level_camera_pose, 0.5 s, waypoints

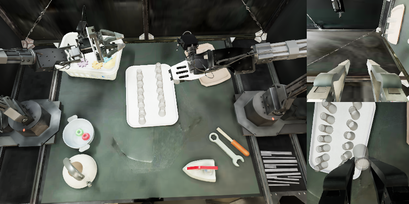R 104 657 398, -27 91 33, 93 16 32, 25. L -114 587 507, 93 0 36, 0 100 0, 46. Camera 842, 0 91 41, 100 0 0
R526664350473591533593516532025 L471647377593500536500600500046

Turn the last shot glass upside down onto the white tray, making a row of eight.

R513683323498598517600501508020
